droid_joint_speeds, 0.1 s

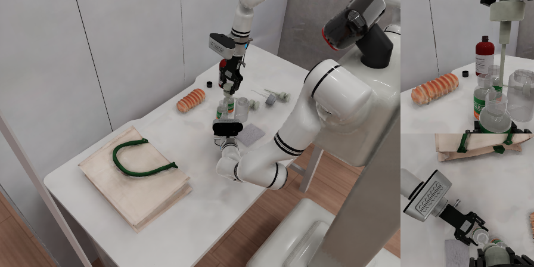R joints 113 95 1 36 141 -68 -219, 389 49 225, 2 17 -99, 99 -13 0, 37. L joints -13 -112 132 46 5 33 -27, 386 57 45, 65 -67 -36, -72 -69 -1, 45. Camera -168 789 974, 47 -50 -73, -73 -68 0

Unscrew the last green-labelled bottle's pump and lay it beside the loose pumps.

[0.01, 0.05, 0.00, -0.09, 0.00, -0.06, -0.02, 0.46, 0.00, 0.00, 0.00, 0.00, 0.00, 0.00, 0.00, 0.01]
